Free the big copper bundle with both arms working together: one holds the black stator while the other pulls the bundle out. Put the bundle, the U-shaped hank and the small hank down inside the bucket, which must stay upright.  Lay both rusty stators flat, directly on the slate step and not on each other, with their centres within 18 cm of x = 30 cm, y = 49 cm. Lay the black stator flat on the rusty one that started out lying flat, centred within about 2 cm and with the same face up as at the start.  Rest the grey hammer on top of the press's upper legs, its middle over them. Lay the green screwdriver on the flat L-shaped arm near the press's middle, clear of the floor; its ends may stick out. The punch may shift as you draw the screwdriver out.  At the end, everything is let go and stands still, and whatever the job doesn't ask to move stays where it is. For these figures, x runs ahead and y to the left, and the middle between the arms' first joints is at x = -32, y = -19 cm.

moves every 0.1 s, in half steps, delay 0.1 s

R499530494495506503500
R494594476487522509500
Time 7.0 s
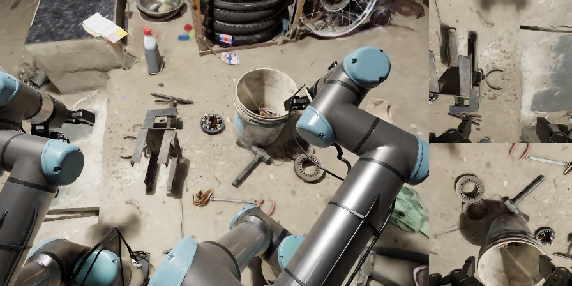C556 R567647377496589546400499492087 L399648364496589545400499494087

R488658457478536514500
R484674449476540515500
R487640459482532512500
R489594472488522507500
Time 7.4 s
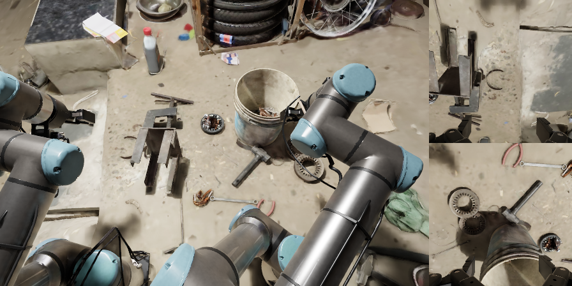C556 R566661373496592540400494504087 L399648364496589545400499494087

R493552483493512504500
R496524493496506502500
R498510496
R499504498
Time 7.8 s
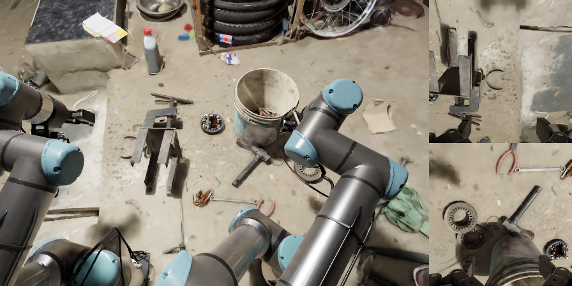C556 R565670370497593536401492511087 L399648364496589545400499494087

hold
R501506502
R501520511496506502500
R500540525493510504500
R498566542488518504500
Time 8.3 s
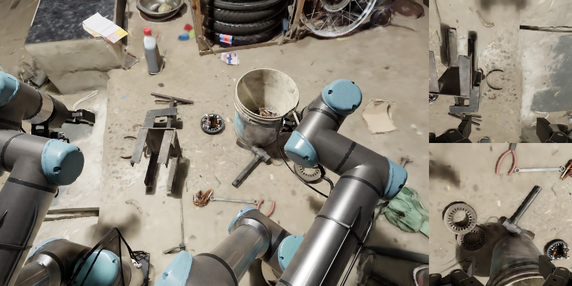C556 R565671370497593536401492512087 L399648364496589545400499494087

R492596557485526506500
R482622569482532505500
R470646575481538503500
R455666577480542501500
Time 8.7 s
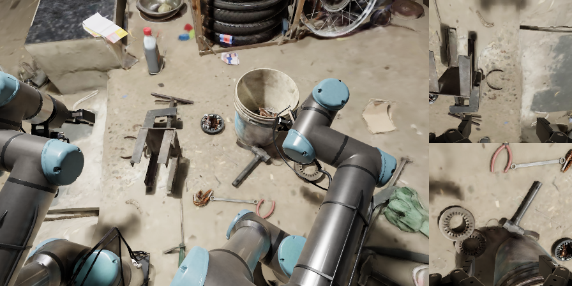C556 R564681376498595531403491522087 L399648364496589545400499494087

R439680572481544499500
R424688561482546496500
R415690548486546494500
R409684533489544492500
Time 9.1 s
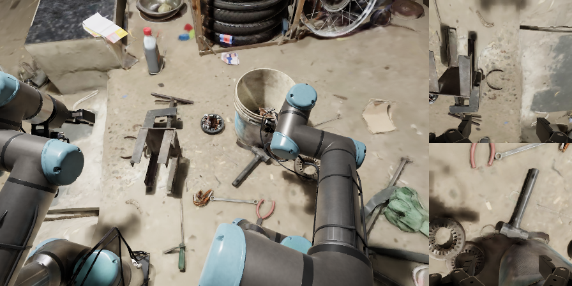C556 R558702385502597523409493540087 L399648364496589545400499494087

R410670519493542490500
R417650506495536491500
R429622499498530492500
R447590494499522494500
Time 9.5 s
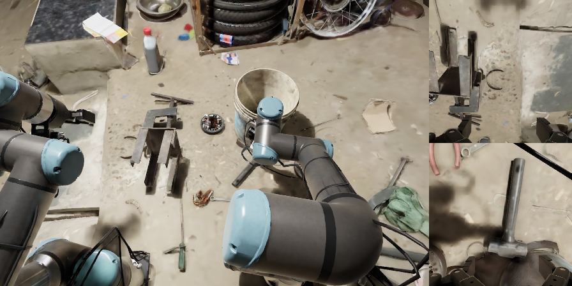C556 R548722389509598518417498555087 L399648364496589545400499494087

R466558496500514496500
R480534497499508498500
R490518499
R495508498
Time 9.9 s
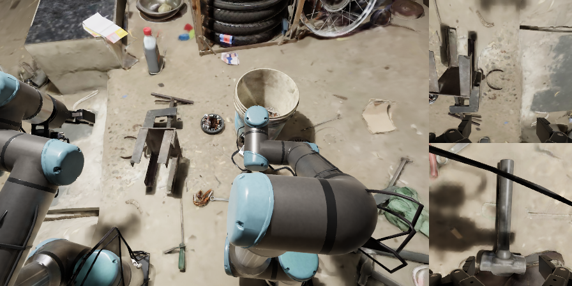C556 R543731388512598517421500561087 L399648364496589545400499494087

R497504499
hold
hold
hold
R500514500500502500478
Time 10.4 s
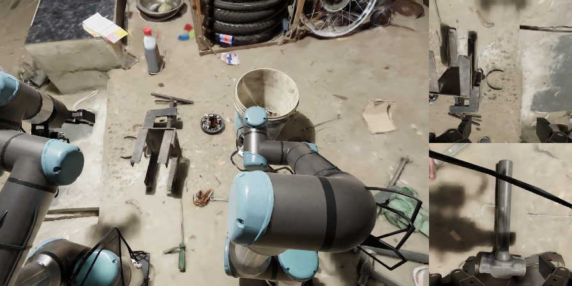C556 R542731388512598516421500562087 L399648364496589545400499494087

R500526500500502500478
R503534501500504500478
R503538501
R504540503500504500480
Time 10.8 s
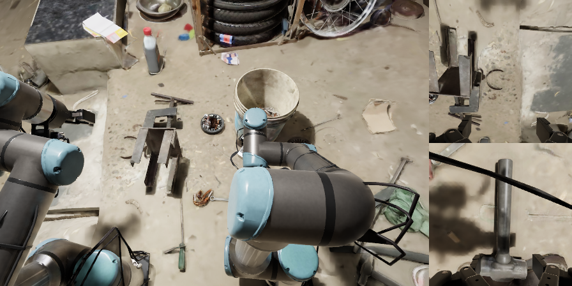C556 R542734388513598516422500562069 L399648364496589545400499494087

R504538503500504500488
R504536503500502500488
R504530503500502500488
R504526503
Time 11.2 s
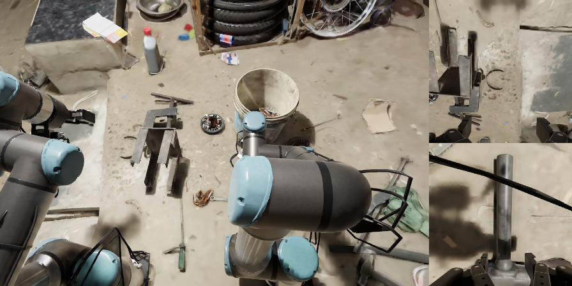C556 R542738388513598516423500563054 L399648364496589545400499494087

R504524503
R504522503
R504520503
R504520503
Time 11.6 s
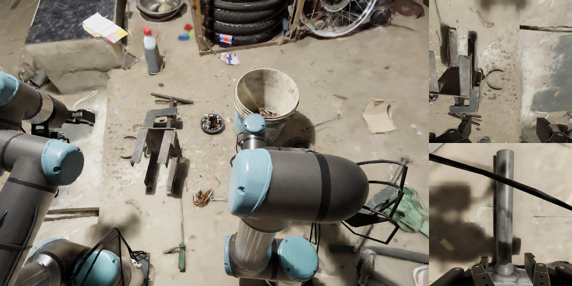C556 R543741389513598516423500564053 L399648364496589545400499494087

R502518504
R502514504
R502512504
R504510503
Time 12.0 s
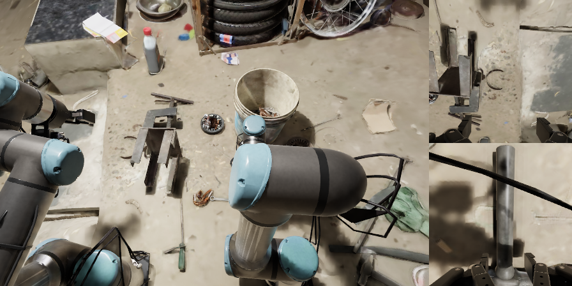C556 R543744389513598516423500564053 L399648364496589545400499494087

R504510503
R504510503
R503510501
R501508502
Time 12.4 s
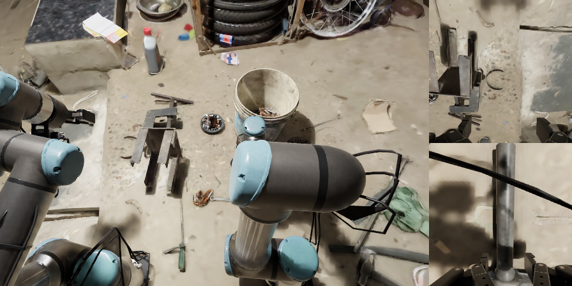C556 R543745389513598516423500564053 L399648364496589545400499494087

R501508502
R501506502
R501506502
R501506502
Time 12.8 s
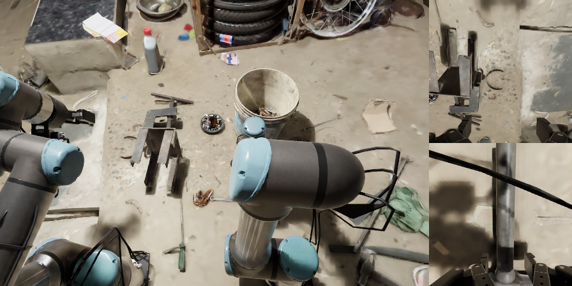C556 R543746389513598516423500564053 L399648364496589545400499494087

R501508502
R503508501
R503508501
R503508501
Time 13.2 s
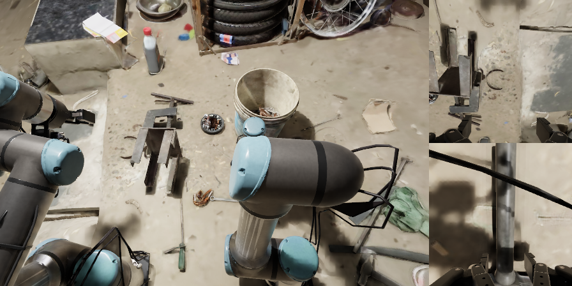C556 R543747389513598516423500564053 L399648364496589545400499494087

R501506502
R501504502500500500460
R501502502500500500460
R501500502500500500460
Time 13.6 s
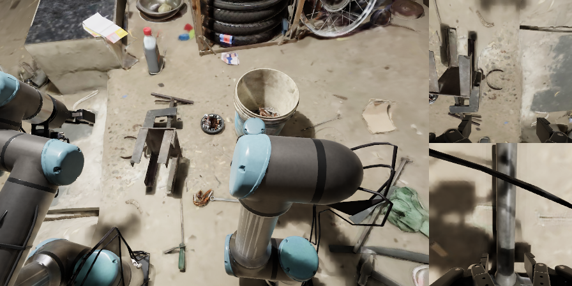C556 R543747389513598516423500564053 L399648364496589545400499494087

hold
R501498502502500499461
R501498502502500499475
R501498502502500499476
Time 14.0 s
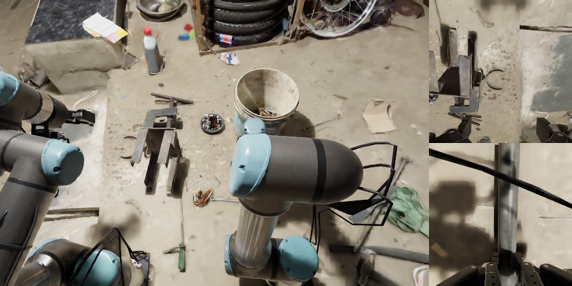C556 R544748389513598516423500564025 L399648364496589545400499494087

R501498502500500500476
hold
hold
R501472497
R501446493
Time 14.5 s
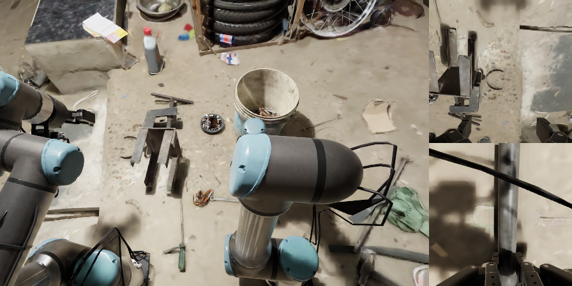C556 R544748389513598516423500564025 L399648364496589545400499494087

R507418458
R512398425
R515402406
R517412396
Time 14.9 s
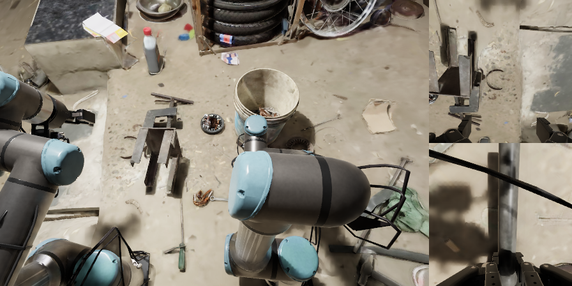C556 R544739385513598515423500564025 L399648364496589545400499494087

R512438421
R508460448
R504478470
R502488487
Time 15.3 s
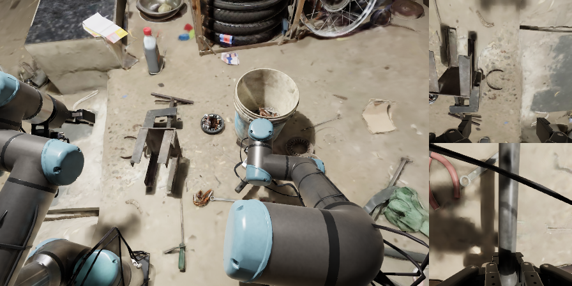C556 R546731375513598515423500564025 L399648364496589545400499494087

R502494495
R500496500
hold
R496494505502496499490
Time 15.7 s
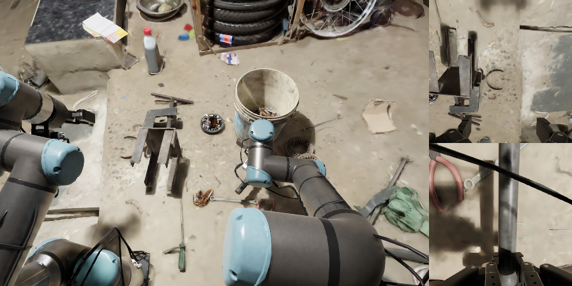C556 R546730373513598515423500564025 L399648364496589545400499494087

R487486514500488500490
R470474530498474501490
R450458550497458499490
R424442566496440500490
R398426580493422499490
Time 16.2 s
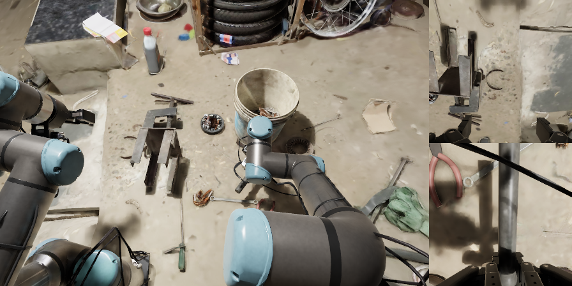C556 R543728376511598515417501556025 L399648364496589545400499494087

R370410588493406499490
R343396591493392499490
R317382587493380499490
R295372579493372499490
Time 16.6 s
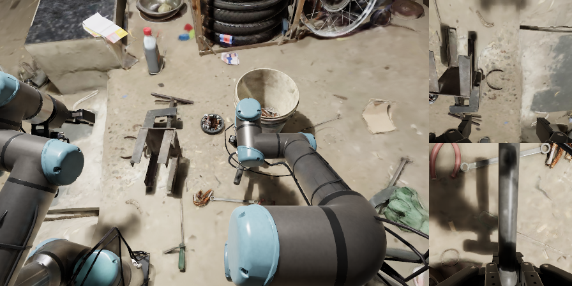C556 R529718386506599515403502523025 L399648364496589545400499494087

R276364564493364499490
R323392543496396500490
R313388528496392500490
R304384512496390500490
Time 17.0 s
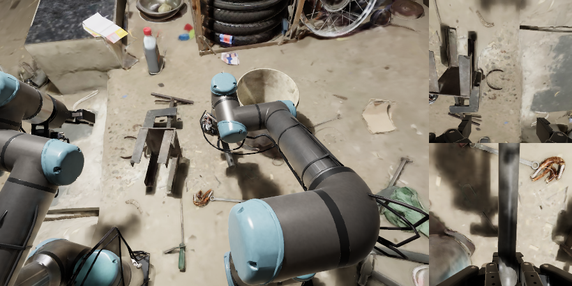C556 R504704394499599513404503471025 L399648364496589545400499494087

R284374496496380502490
R325398492498404501490
R319396477499400503490
R321396462499400503490
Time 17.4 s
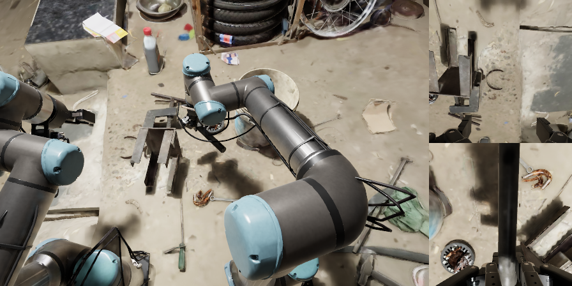C556 R481691395493599509427501432025 L399648364496589545400499494087

R313390448500396504490
R314390437500396504490
R327396432500402504490
R349410431500414504490
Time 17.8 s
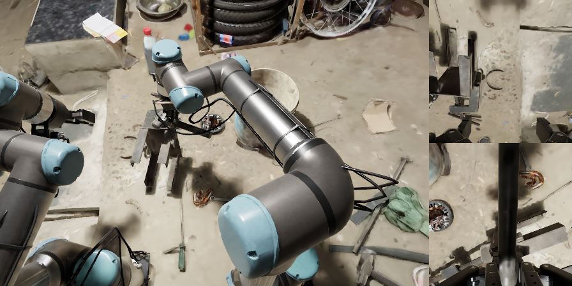C556 R460678390489599505461500408025 L399648364496589545400499494087

R379426440500430504490
R413444452501450502490
R444464469501468502490
R467478481501482502490
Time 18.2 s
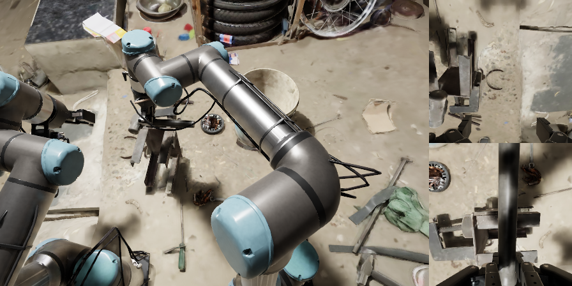C556 R445669382487599501491500400025 L399648364496589545400499494087

R482486492501490502490
R489492497
R495494498
R496496500
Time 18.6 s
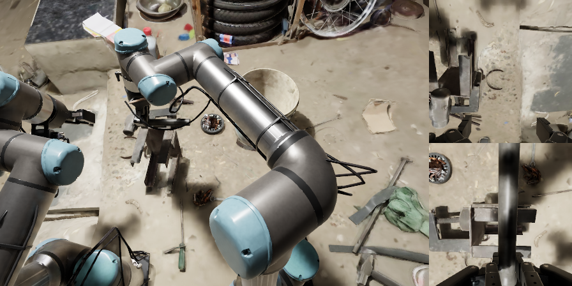C556 R442668380487599500496500400025 L399648364496589545400499494087

R498496501
R498496501
R498496501
R491530505
R479606507
R471680504
R472700499
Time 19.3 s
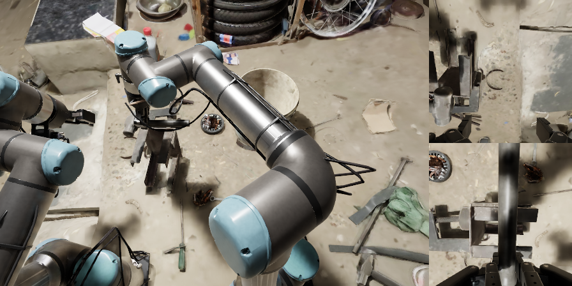C556 R441672381487599500497500400025 L399648364496589545400499494087

R480660497
R488606495
R494558497
R496528497
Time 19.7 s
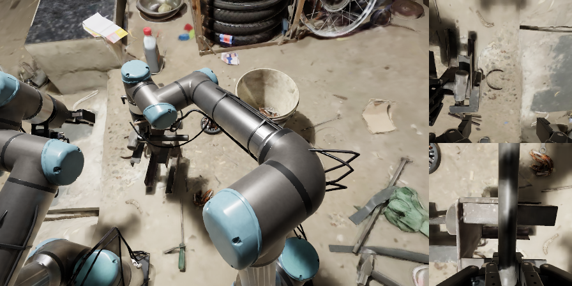C556 R438692381487599500497500400025 L399648364496589545400499494087

R497512499
R498504501
hold
R499496503
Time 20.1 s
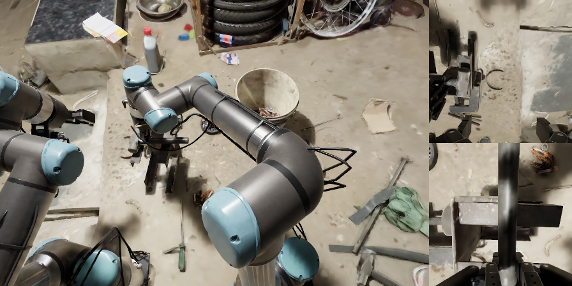C556 R438695380486599500497500400025 L399648364496589545400499494087

R501494502
R501494502
R500496500
R500498500
R500500500
R500502500
R502504499
R501506497
R501506497
R501506497
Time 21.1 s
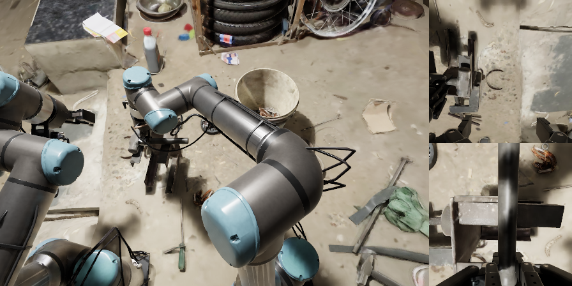C556 R438696380486599500497500400025 L399648364496589545400499494087

R501506497
R501506497
R501504497
R502504499
